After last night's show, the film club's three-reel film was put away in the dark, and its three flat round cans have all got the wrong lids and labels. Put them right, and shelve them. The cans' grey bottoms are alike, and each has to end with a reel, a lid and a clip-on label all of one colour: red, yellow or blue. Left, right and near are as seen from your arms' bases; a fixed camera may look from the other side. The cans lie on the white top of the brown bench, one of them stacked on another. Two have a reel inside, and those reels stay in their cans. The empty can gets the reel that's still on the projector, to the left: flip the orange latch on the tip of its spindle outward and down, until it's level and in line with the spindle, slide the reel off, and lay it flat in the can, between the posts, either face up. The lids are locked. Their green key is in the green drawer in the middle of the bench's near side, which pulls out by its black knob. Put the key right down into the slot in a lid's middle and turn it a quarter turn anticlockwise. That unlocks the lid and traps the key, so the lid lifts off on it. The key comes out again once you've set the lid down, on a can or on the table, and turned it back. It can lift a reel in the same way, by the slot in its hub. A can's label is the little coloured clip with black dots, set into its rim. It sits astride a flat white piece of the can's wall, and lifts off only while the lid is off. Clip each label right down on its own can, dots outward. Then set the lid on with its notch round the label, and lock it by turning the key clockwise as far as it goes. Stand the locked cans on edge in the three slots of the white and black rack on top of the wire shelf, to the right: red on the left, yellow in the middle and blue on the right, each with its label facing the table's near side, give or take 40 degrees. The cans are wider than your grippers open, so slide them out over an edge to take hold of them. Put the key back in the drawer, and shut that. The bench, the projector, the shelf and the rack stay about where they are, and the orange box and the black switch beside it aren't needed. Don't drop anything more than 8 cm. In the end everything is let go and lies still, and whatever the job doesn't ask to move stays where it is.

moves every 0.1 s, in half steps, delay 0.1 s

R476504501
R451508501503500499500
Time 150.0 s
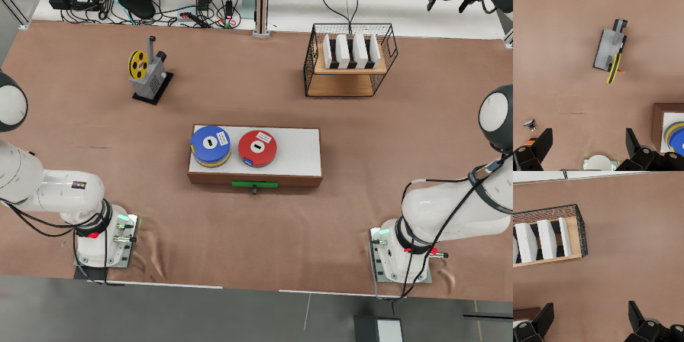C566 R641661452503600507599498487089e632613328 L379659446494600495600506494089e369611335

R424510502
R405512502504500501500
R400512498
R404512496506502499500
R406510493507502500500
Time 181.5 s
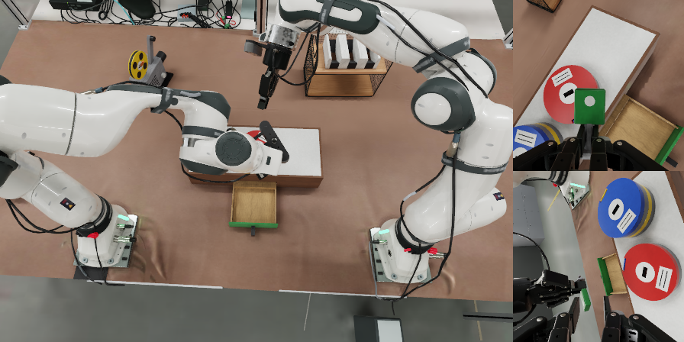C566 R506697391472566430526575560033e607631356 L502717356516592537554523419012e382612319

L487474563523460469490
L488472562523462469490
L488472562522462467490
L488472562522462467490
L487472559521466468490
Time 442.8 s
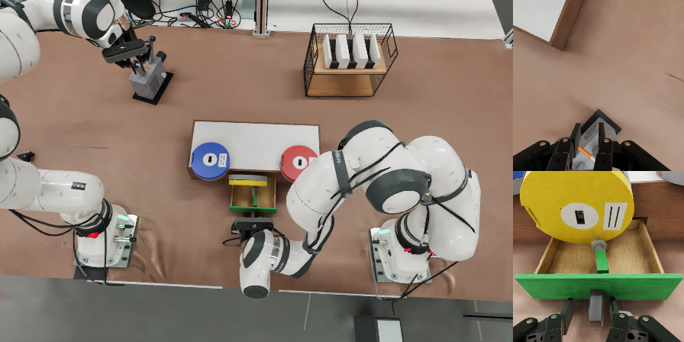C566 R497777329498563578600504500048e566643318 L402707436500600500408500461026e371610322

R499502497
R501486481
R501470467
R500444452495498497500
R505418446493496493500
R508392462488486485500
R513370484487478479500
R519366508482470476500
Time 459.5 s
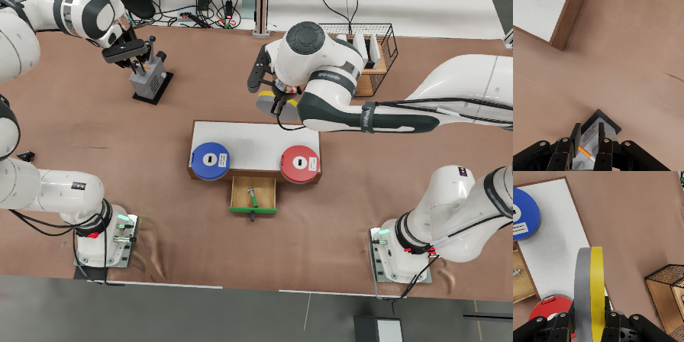C566 R520689393497595531539473588033e628611315 L402707436500600500408500461026e371610322

R578466564491538503490
R577468558491538503490
R579470555491538503490
R581472551491538503490
R579474548489538502490
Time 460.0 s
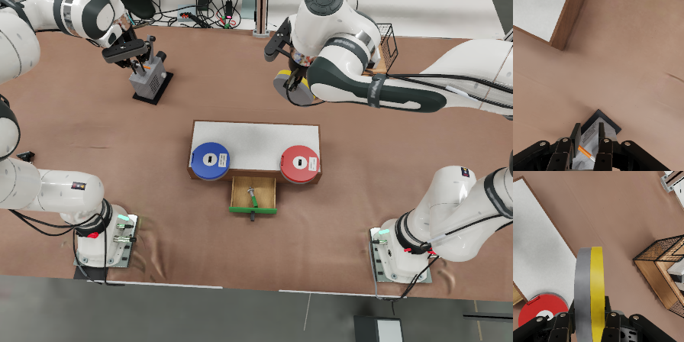C566 R533684406501597526558478578033e629611316 L402707436500600500408500461026e371610322

R582476547489538502490e506500499
R583478545491538503490
R580480546492538502490
R580482541492538502490
R580484539490540501490
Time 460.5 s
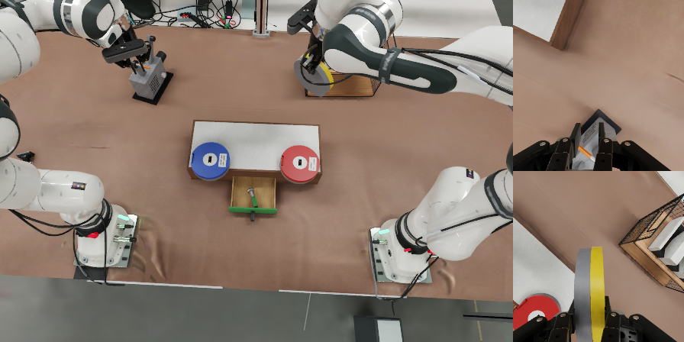C566 R548680416504598520575484565033e630611317 L402707436500600500408500461026e371610322

R577486536489538502490
R581488537491540503490
R584490539491540503490
R582492535491538503490
R584494532489540502490
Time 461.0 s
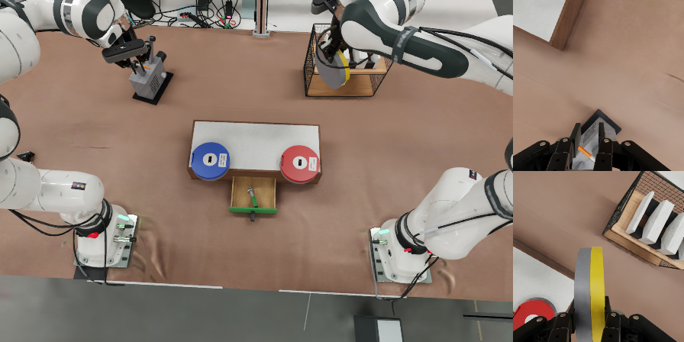C566 R563677424505599514588489547033e632611317 L402707436500600500408500461026e371610322

R588494530488540504490
R582494528489538502490
R585496528491540503490
R589498525489540505490
R582500521489538505490
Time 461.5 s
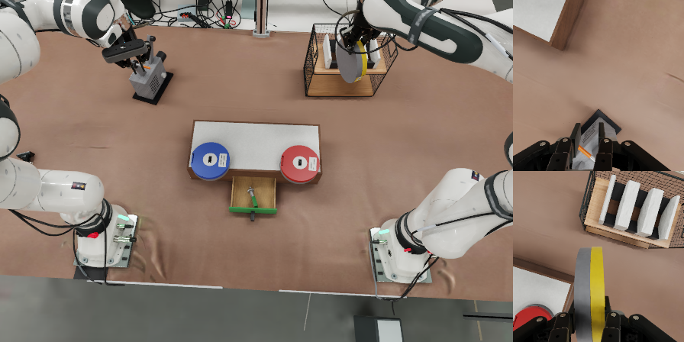C566 R579676430503600508596494527033e634611318 L402707436500600500408500461026e371610322

R579502533488536504490
R574506547489534502490
R569508558490534501490
R553514576491526499490
R538520588492520497490
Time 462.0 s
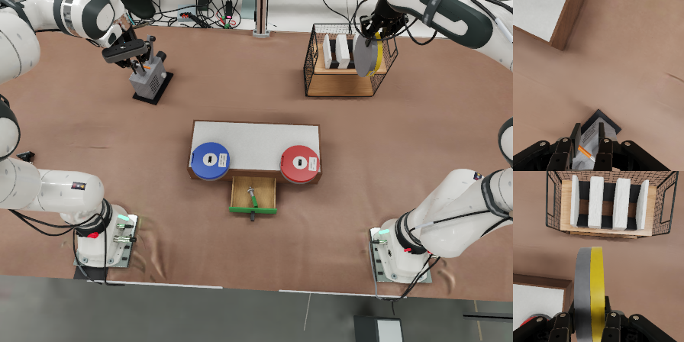C566 R593676437499600503600501507033e632612321 L402707436500600500408500461026e371610322

R527522597493514496490
R519516573494508494490
R514516577496504492490
R512514580497502493490
R512512590496502495490
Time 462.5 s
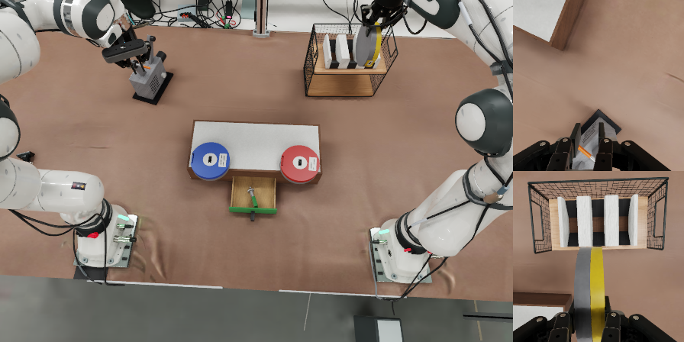C566 R595680452499600501600501500033e621615333 L402707436500600500408500461026e371610322

R517508569496502495490
R518512574497502493490e461548580
R517516579497502493490e467554586
R513518585
R513512567
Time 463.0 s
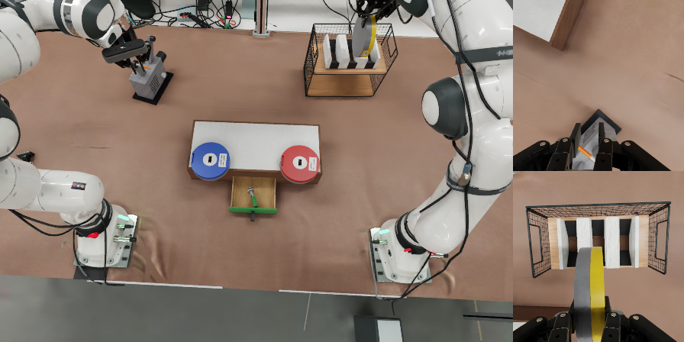C566 R595684466499600501600501500033e612623346 L402707436500600500408500461026e371610322

R514518562
R511520553
R508518549
R510510535
R513508530
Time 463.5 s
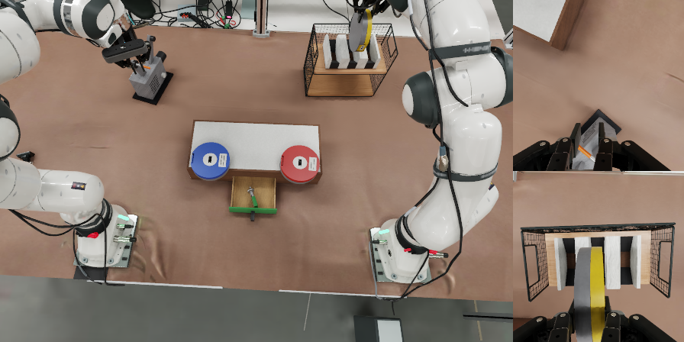C566 R595689477500600500600500500033e609631357 L402707436500600500408500461026e371610322

R512506525
R512504522
R512504518
R512504515
R512504515
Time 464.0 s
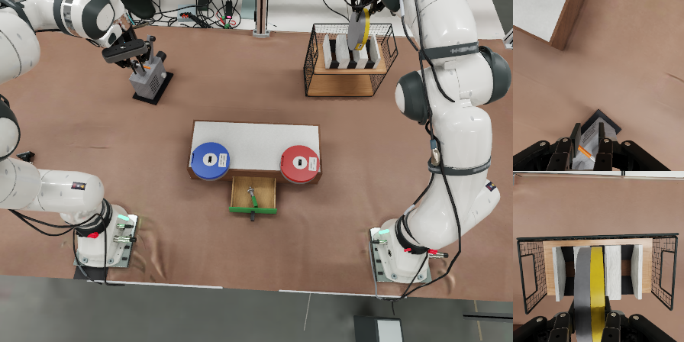C566 R595692481500600500600500500033e609636363 L402707436500600500408500461026e371610322

R512502515
R513502513
R513498509
R512494503
R512492501
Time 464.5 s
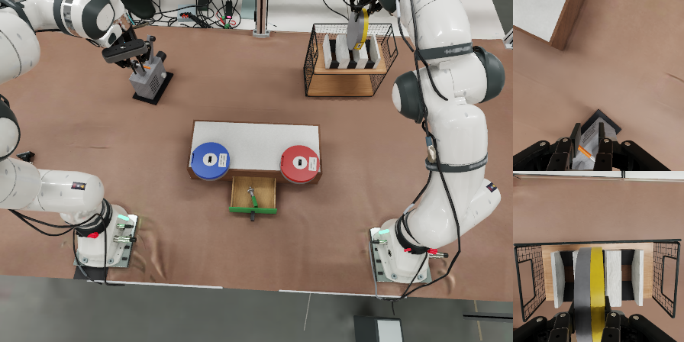C566 R595695484500600500600500500033e609639365 L402707436500600500408500461026e371610322

R511490498
R510490499
R510494499
R506498502
R504502501
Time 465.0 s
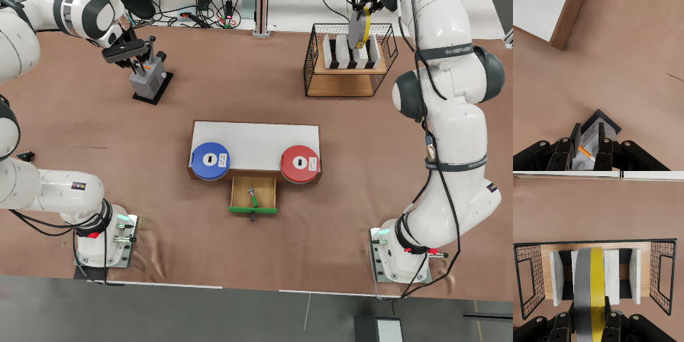C566 R597693484500600499600500499033e609640366 L402707436500600500408500461026e371610322

hold
hold
hold
hold
hold
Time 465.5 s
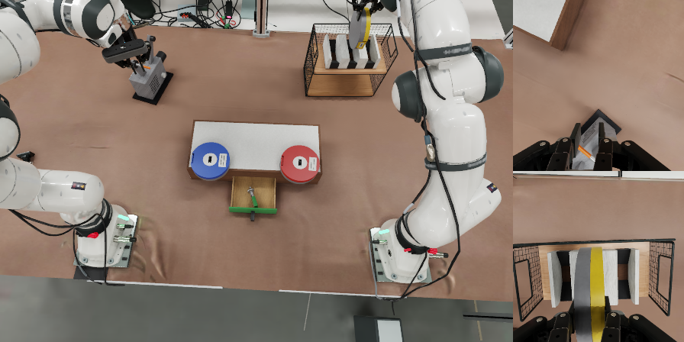C566 R597694484501600499600499499033e609640366 L402707436500600500408500461026e371610322

hold
hold
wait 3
R500502493
R499502487
R498502482
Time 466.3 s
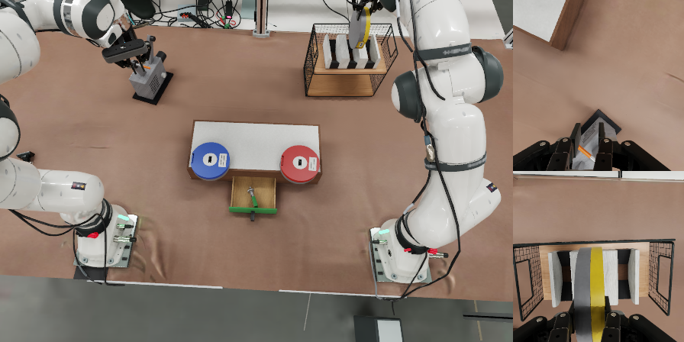C566 R597693484501600499600499499033e609640366 L402707436500600500408500461026e371610322

R498502484
R500500486
R501496488
R502496489
R501496491
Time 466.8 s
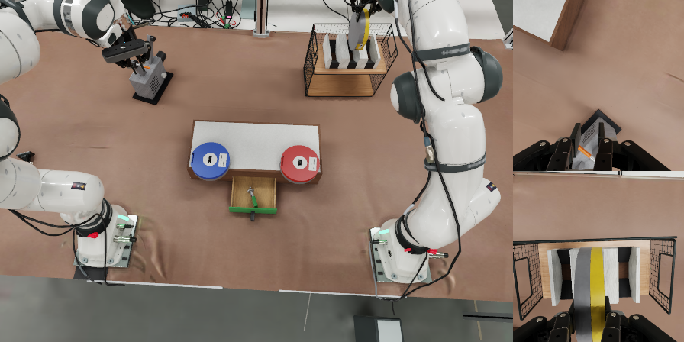C566 R596694483502600499600498499033e608640365 L402707436500600500408500461026e371610322

R501496491
R501496491
R502498494
R503502495
R503504499
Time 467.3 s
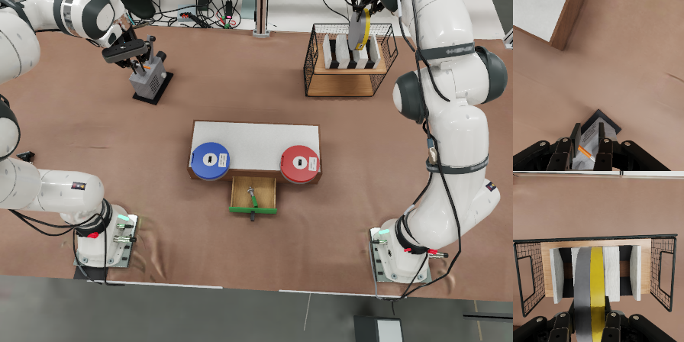C566 R596693482500600499600500499033e609638364 L402707436500600500408500461026e371610322

R503504502
R503502502
hold
hold
hold
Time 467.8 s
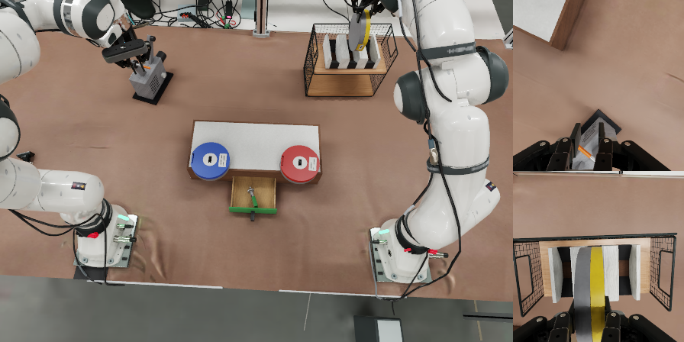C566 R597694481501600499600499499033e609637363 L402707436500600500408500461026e371610322

hold
hold
hold
hold
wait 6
R500506500
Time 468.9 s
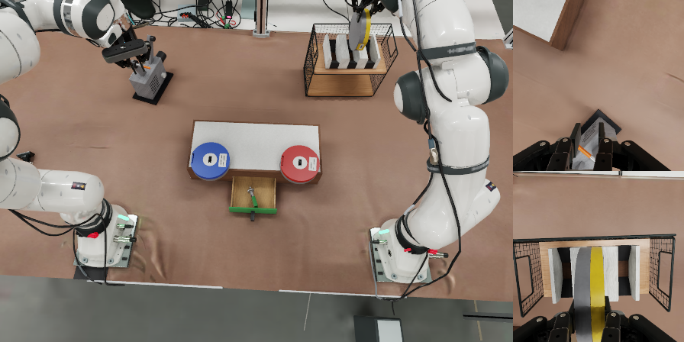C566 R597693482501600500600499499033e609637363 L402707436500600500408500461026e371610322

R499510497
R499514497
R499520497
R501526498
R501528498
R502526497
R499526497
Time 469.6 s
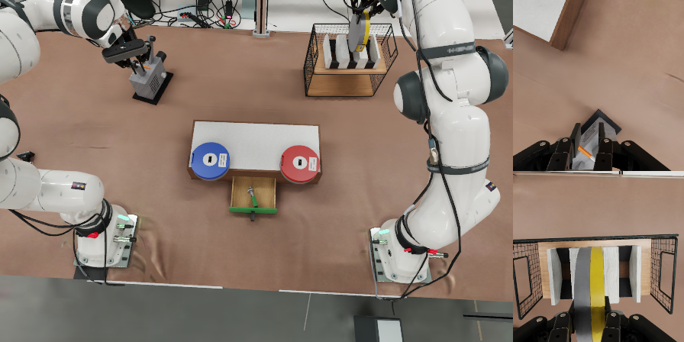C566 R597695482501600499600499499033e609637363 L402707436500600500408500461026e371610322

R499526497
R498524496
R498526496
R498526496
R499526494
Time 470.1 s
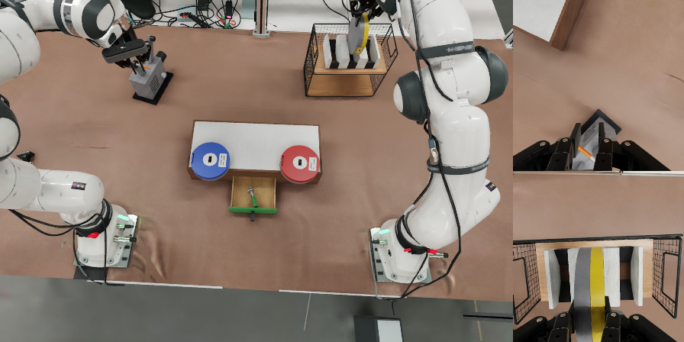C566 R597699482500600499600500499033e608637363 L402707436500600500408500461026e371610322

R499528494
R499528494
R499526494
R499526494
R498526496
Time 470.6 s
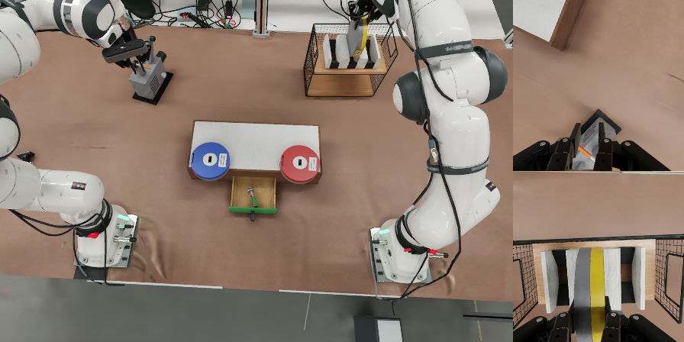C566 R597702482501600499600499498033e608637363 L402707436500600500408500461026e371610322

R498526496
R498526496
R499528497
R499528497
R499528497
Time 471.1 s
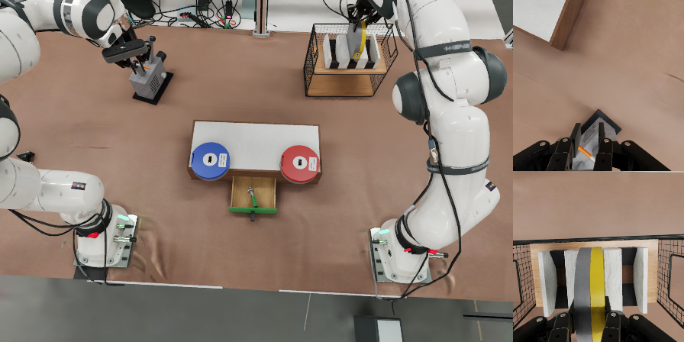C566 R597705483500600499600500499033e608637363 L402707436500600500408500461026e371610322

R499530497
R499526497
R498528499
R498528499
R498524499
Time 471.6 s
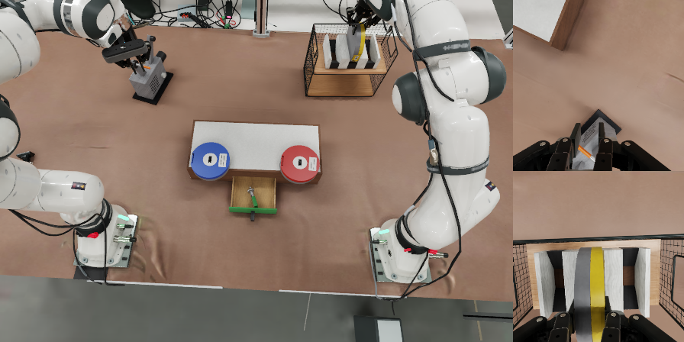C566 R597708482500600499600500499033e607637363 L402707436500600500408500461026e371610322

R498520499
R498518499
R498518499
R500500500
hold
hold
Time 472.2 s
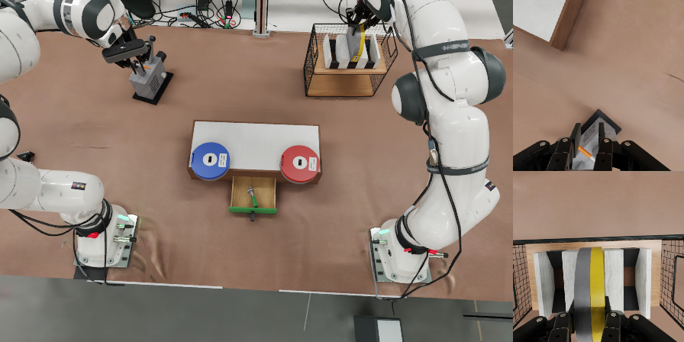C566 R597708483501600499600499499033e607637363 L402707436500600500408500461026e371610322

hold
hold
R502502501
R502504501
R502504501499502502515
R502504501499502502515
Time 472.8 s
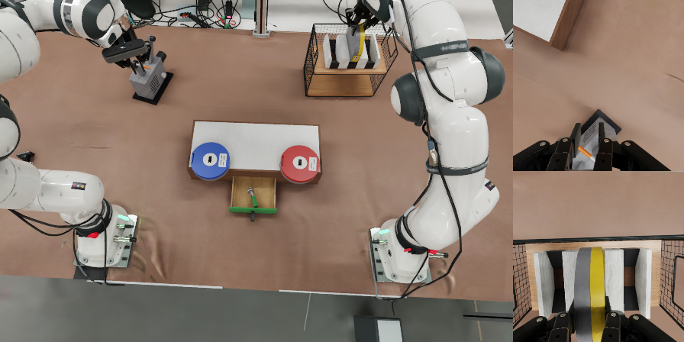C566 R597708482501600500600499499033e607637363 L402707436500600500408500461026e371610322

R502504501499502502515
R502504501499502502510
hold
R497502501
R496502499
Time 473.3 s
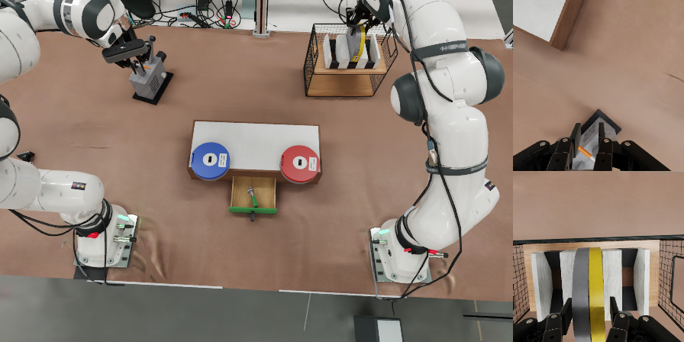C566 R597709483502600499600498499048e607638363 L402707436500600500408500461026e371610322

hold
hold
hold
hold
R500474500
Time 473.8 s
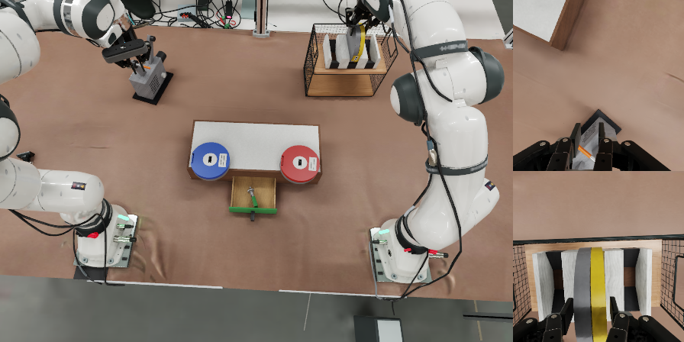C566 R597709483501600499600499499048e607637363 L402707436500600500408500461026e371610322

R500448500
R499412483
R499386466
R494394441502500501500
R487410419
R482430401
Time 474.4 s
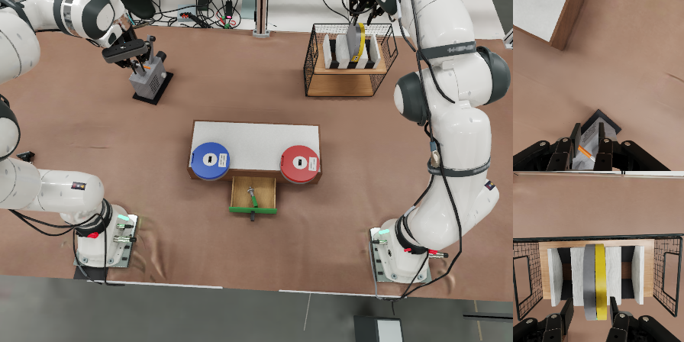C566 R596695481499600501600501500048e608635360 L402707436500600500408500461026e371610322

R488460410
R476480410502502497500
R469494412505504496500
R457502409509504497500
R464502421507502497500
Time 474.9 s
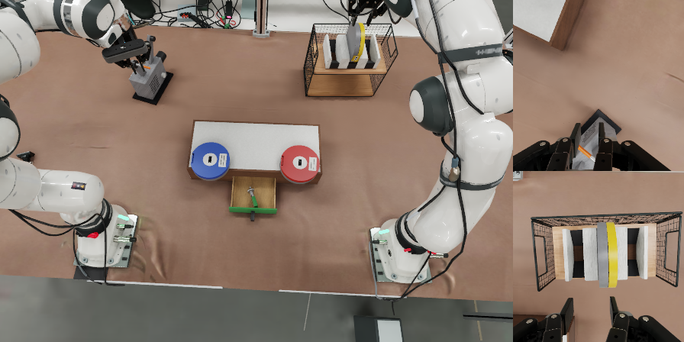C566 R590688469500600503600501499048e610625348 L402707436500600500408500461026e371610322

R460500419508500498500
R459500417511500498500
R452500413514500497500
R459498425511500498500
R453496419511498498500
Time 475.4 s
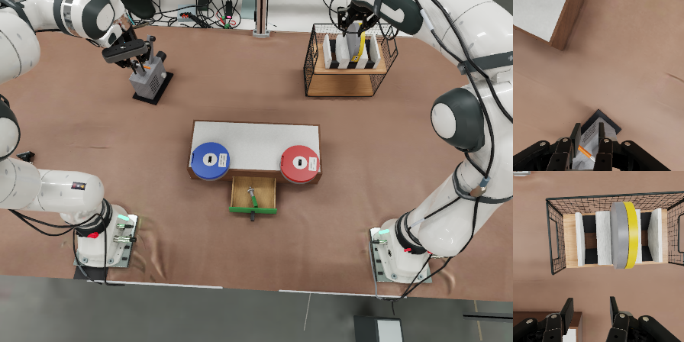C566 R581689457501600508600500497048e614618336 L402707436500600500408500461026e371610322

R451496419513498499500
R444496415516498498500
R455494427513498499500
R454494424513498499500
R454494421514498500500
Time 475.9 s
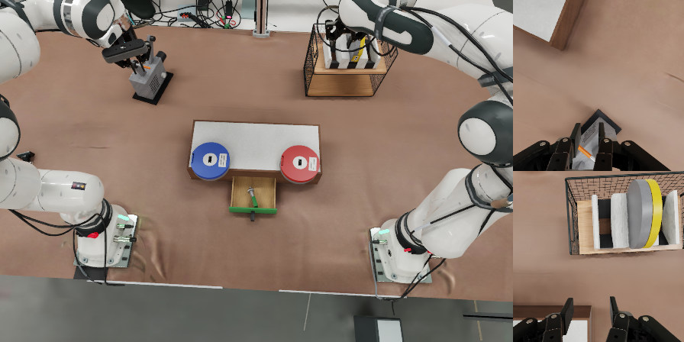C566 R571689446501599512600499497048e620614328 L402707436500600500408500461026e371610322

R447496417516498498500
R458494429516498498500
R456494425516498498500
R455494422517498499500
R450496416518498498500
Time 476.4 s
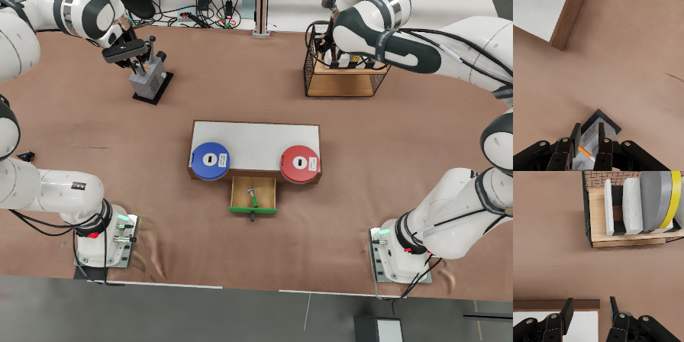C566 R561691435501599517600499496048e626612322 L402707436500600500408500461026e371610322

R461494429516496498500
R460496426517496499500
R460496426519496501500
R454498417520498499500
R464496428517496499500e533496457
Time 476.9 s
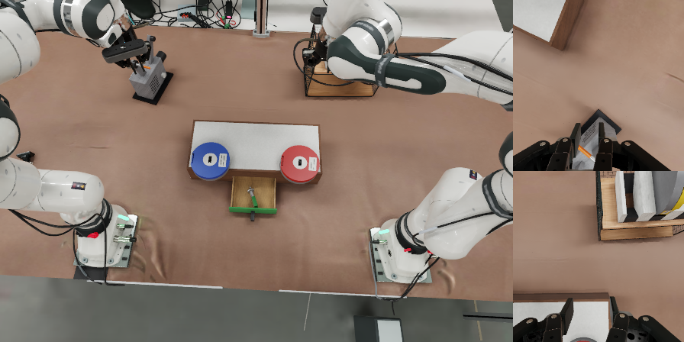C566 R552693423502597522600499496048e630611317 L402707436500600500408500461026e371610322

R462496427517496499500e532496456
R465498429520496499500
R464500424522498500500
R474498437520498499500
R475498433520498499500
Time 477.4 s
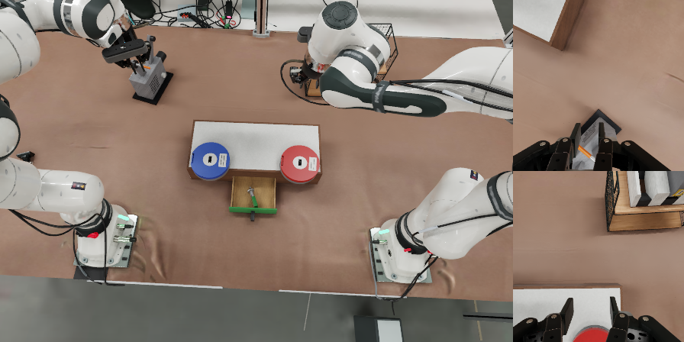C566 R543696410502596527600499496048e631611313 L402707436500600500408500461026e371610322

R473500432522498500500
R465502422522498500500
R474498435519496501500
R472500431519496501500
R470500430521496502500
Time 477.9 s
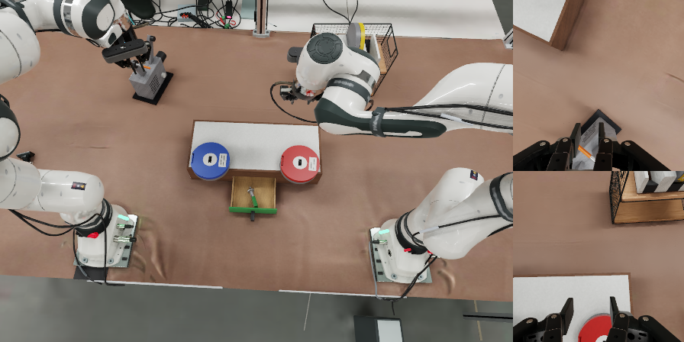C566 R536700398503595532600498495048e632610310 L402707436500600500408500461026e371610322

R464504421523496501500
R471498435521496502500
R470500432521496502500
R469500431521496502500
R463502425522496503500
